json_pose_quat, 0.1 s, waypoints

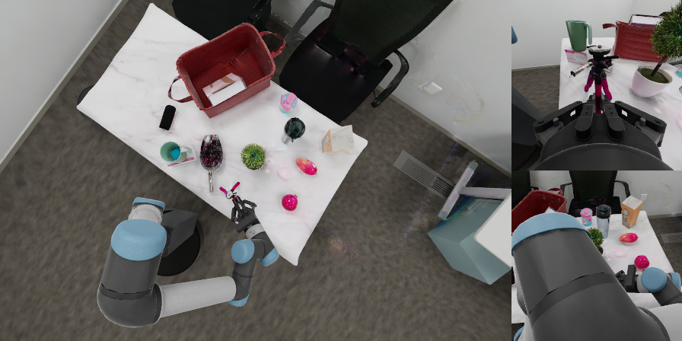R 342 265 80, -62 60 -51, 67 74 7, 8. Camera 401 364 1154, 0 4 -100, 98 21 1
{"arm": {"position": [0.342, 0.265, 0.080], "rotation": [0.451, -0.295, -0.817, -0.204], "gripper": 0.008}}

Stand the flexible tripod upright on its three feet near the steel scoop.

{"arm": {"position": [0.341, 0.263, 0.078], "rotation": [0.451, -0.295, -0.818, -0.204], "gripper": 0.000}}
